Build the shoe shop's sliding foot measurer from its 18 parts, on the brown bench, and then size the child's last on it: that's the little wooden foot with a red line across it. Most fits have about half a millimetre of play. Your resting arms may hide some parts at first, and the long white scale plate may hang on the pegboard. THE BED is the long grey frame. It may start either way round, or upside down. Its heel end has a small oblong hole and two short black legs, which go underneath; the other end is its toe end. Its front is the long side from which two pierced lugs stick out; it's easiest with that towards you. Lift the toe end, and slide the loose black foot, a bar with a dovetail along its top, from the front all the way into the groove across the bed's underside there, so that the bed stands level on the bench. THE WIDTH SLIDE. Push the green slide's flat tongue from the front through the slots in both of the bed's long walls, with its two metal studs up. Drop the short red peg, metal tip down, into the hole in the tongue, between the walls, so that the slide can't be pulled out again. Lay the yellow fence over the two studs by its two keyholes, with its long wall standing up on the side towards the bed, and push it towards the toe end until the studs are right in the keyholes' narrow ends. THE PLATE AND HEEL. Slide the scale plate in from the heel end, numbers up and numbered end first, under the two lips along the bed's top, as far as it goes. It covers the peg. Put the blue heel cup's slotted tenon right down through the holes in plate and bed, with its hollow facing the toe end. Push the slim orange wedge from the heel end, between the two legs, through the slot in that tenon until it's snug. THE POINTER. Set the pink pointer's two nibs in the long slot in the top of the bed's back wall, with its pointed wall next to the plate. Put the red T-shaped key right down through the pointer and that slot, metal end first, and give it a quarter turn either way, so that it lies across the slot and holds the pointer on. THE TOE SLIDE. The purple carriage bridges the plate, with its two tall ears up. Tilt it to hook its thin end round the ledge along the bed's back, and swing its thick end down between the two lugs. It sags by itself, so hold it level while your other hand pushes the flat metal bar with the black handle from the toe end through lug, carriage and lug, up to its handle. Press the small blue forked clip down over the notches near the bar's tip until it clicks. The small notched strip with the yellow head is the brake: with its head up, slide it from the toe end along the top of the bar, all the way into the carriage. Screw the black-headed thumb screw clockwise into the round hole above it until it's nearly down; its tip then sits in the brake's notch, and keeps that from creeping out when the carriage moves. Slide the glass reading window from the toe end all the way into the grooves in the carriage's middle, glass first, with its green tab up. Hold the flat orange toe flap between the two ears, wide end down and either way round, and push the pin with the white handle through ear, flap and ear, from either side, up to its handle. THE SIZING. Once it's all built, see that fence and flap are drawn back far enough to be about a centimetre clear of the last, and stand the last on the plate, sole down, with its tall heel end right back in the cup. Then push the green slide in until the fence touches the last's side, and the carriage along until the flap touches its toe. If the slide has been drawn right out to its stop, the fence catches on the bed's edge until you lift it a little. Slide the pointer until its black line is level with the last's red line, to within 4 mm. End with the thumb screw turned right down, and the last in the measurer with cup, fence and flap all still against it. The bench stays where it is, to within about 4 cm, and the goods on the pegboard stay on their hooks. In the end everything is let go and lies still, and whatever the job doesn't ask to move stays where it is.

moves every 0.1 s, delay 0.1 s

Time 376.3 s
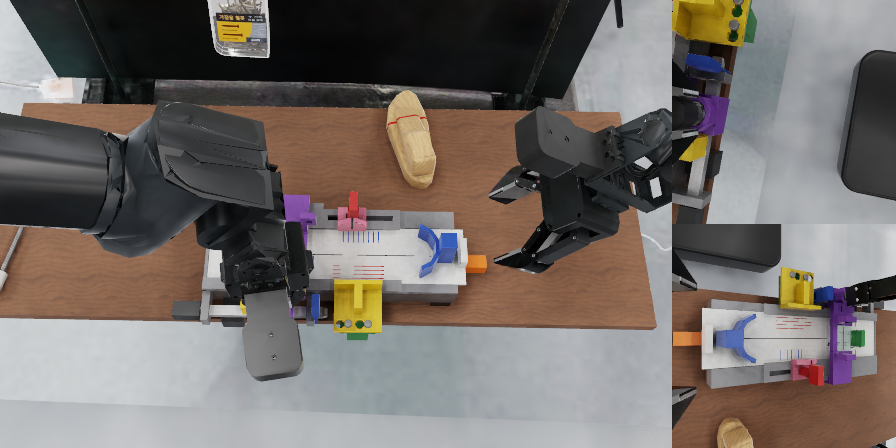C564 R539680332442581501501499600071e600607255 L479690317501600500400501493024e417582291

L495501501500539501490e512504502
L495501501500539502490e512507502
L500501501499538500490
L501501500500539500490
L501501501500539500490
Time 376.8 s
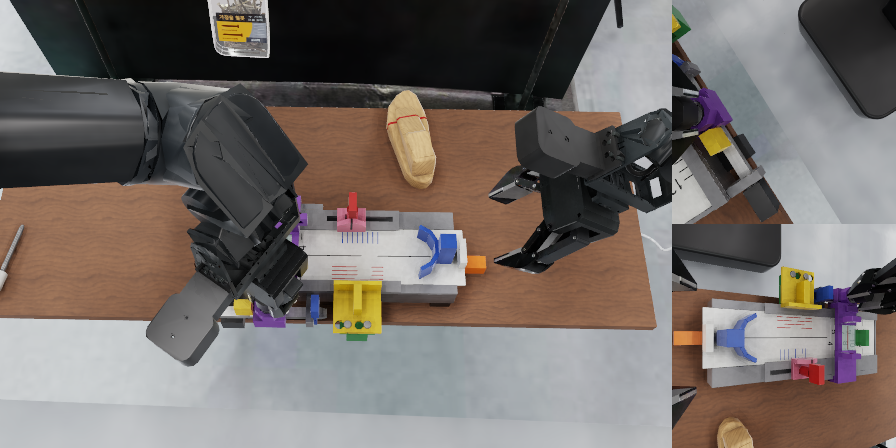C564 R539680332442581501501499600071e600607255 L477691317500600499423501563024e424582292

L500501501500539500490e506504501
L499501501501539500490e499505500
L500501499500539500490
L500501499500539500490
L499501499501540500490
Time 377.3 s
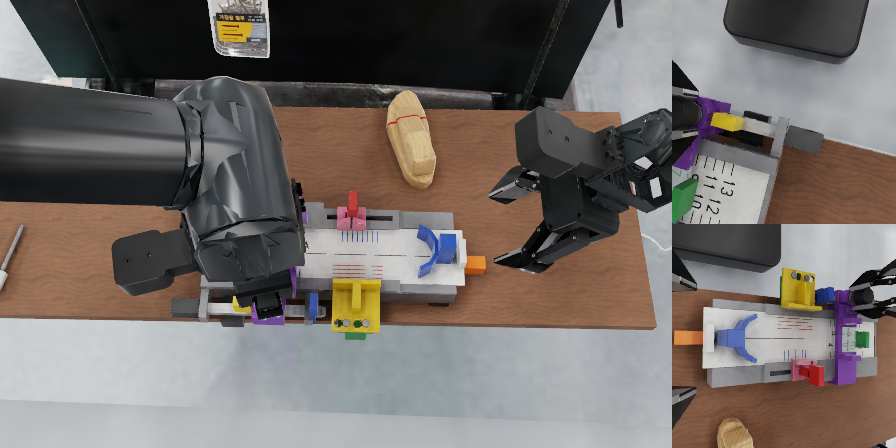C564 R539680332442581501501499600071e600607255 L477691317500600499486501599024e427581292

L499501499501540500490e493491499
L498501500501540500490e491494499
L496501500500522500490
L493501500500505500490
L494500500
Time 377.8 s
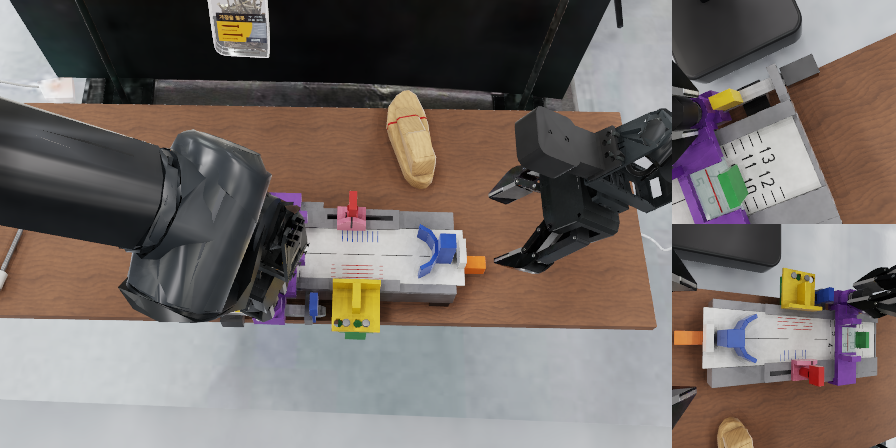C564 R539680332442581501501499600071e600607255 L477691317501600500542500591024e425576292

L495500500e495503500
L497501501e496504500
hold
hold
hold
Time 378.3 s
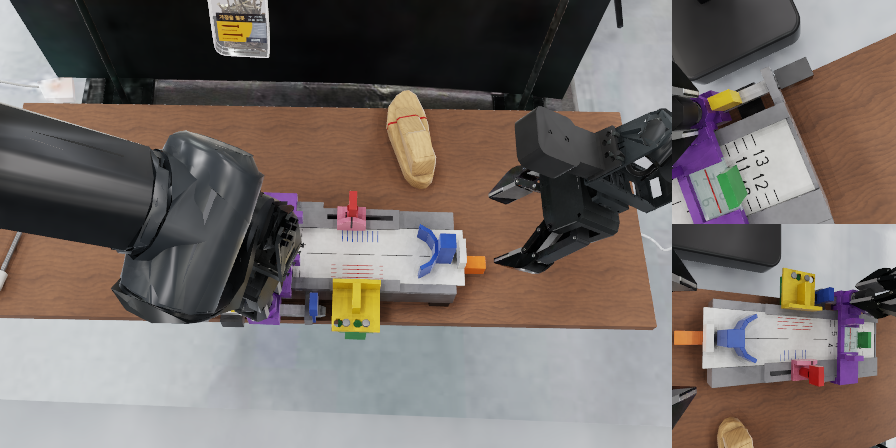C564 R539680332442581501501499600071e600606255 L476691317500600500542500591024e424577292

hold
R503496502504494497500 L499500500500500500514
R506492503507489494500 L499500500500500500513
R508493505508486493500 L499500500500500500511
R510497506508485492500
R512502508508486492495 L500490500e492501499
R512502508508486492495 L500480500e489495498
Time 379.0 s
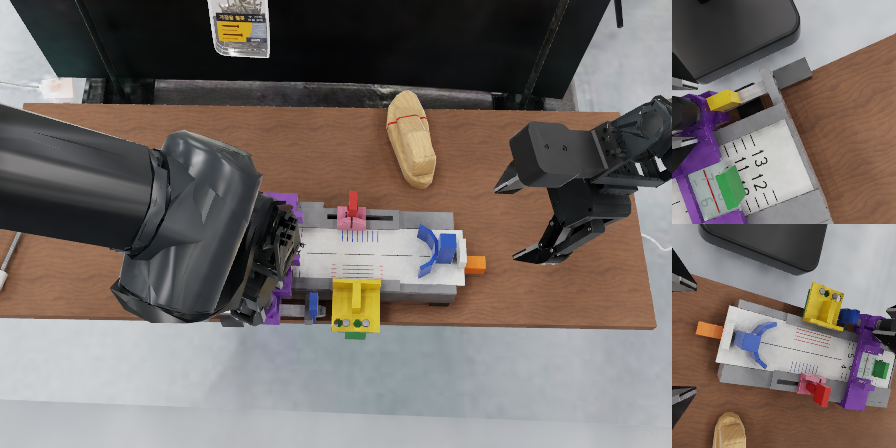C564 R543679333452588500478488597070e600605257 L475691317500600500542500591035e423576292

R514504508508486492493 L503475500
R514504509508486492495 L502473502
R515506510508486492494 L501483503501478500500
R515506510508485492500 L501493502501456501500
R516506511508486492494 L505499500500450500500
